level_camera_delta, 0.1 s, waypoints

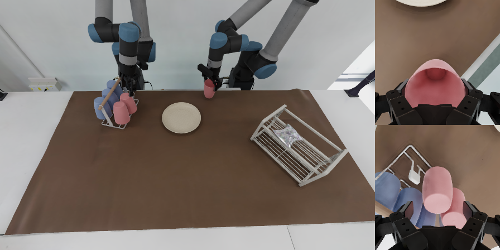R -297 614 634, -25 95 -20, 61 -1 -79, 78. L 154 698 766, 0 100 0, -64 0 77, 75. Camera 801, 2 82 57, 100 -2 0

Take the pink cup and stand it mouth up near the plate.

R487548490500499499501 L499518503499500501460
